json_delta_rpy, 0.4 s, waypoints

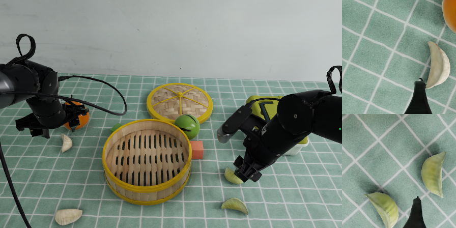R 361 -154 83, 25 13 -96, 76 -64 11, 53. L 455 296 78, 33 16 -93, 42 -91 -1, 53. Camera 27 18 530, 74 0 -67, 2 -100 2

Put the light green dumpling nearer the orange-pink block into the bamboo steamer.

{"right": {"position": {"x": 15.8, "y": 11.4, "z": -61.0}, "rotation": {"roll": -0.2, "pitch": 0.9, "yaw": -4.4}, "grip": 0.52}, "left": {"position": {"x": 2.2, "y": -1.1, "z": -0.7}, "rotation": {"roll": 0.3, "pitch": 0.1, "yaw": -0.2}, "grip": 0.52}}
